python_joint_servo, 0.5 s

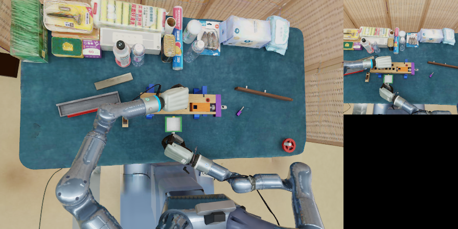R joints 38 -113 21 -104 -58 30 -141, 295 74 108, 51 -1 -86, 2 100 0, 13, tips -15 99 109, -35 112 138, -40 78 98, -55 78 85, -68 79 71. L joints -52 -83 -40 -56 2 -49 -221, 451 79 158, 22 -9 -97, -1 -100 9, 0, tips -9 101 103, 11 107 141, 17 79 86, 33 80 75, 51 81 70. Camera 352 246 948, 4 -20 -98, -1 -98 20
right.servo_j([0.662, -1.974, 0.367, -1.813, -1.019, 0.532, -2.462])
right.gripper.move(0.013)
right.move_thumb(-0.015, 0.099, 0.109)
right.move_index(-0.035, 0.112, 0.138)
right.move_middle(-0.040, 0.078, 0.098)
right.move_ring(-0.055, 0.078, 0.085)
right.move_little(-0.068, 0.079, 0.071)
left.servo_j([-0.904, -1.453, -0.698, -0.981, 0.035, -0.859, -3.860])
left.gripper.move(0.000)
left.move_thumb(-0.009, 0.101, 0.103)
left.move_index(0.011, 0.107, 0.141)
left.move_middle(0.017, 0.079, 0.086)
left.move_ring(0.033, 0.080, 0.075)
left.move_little(0.051, 0.081, 0.070)

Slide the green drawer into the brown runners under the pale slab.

right.servo_j([0.682, -1.978, 0.394, -1.787, -1.010, 0.522, -2.451])
right.gripper.move(0.000)
right.move_index(-0.035, 0.111, 0.137)
left.servo_j([-0.905, -1.453, -0.689, -0.988, 0.041, -0.846, -3.862])
left.move_thumb(-0.009, 0.101, 0.104)
